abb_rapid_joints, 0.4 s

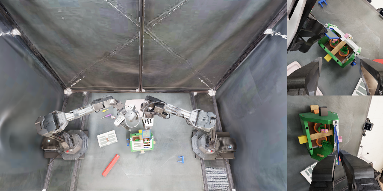R joints -20 21 -23 28 103 158, 54 -37 227, -51 -3 -86, -86 -7 51, 1. L joints 27 -1 7 -40 69 72, 71 43 259, -42 -52 -74, -79 61 2, 61. Camera -208 8 1243, 44 -2 -90, 0 -100 3
T_ROB_R: MoveAbsJ [-20.4,21.1,-23.3,27.9,102.9,158.4], vmax, fine, tool0;
T_ROB_R: g_MoveTo 1.5;
T_ROB_L: MoveAbsJ [27.4,-0.9,6.6,-39.9,68.6,72.4], vmax, fine, tool0;
T_ROB_L: g_MoveTo 61.4;

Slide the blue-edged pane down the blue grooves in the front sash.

T_ROB_R: MoveAbsJ [-19.5,20.4,-20.0,27.5,100.3,157.0], vmax, fine, tool0;
T_ROB_R: g_MoveTo 0.0;
T_ROB_L: MoveAbsJ [27.4,-0.8,6.6,-39.9,68.7,72.4], vmax, fine, tool0;
T_ROB_L: g_MoveTo 61.8;
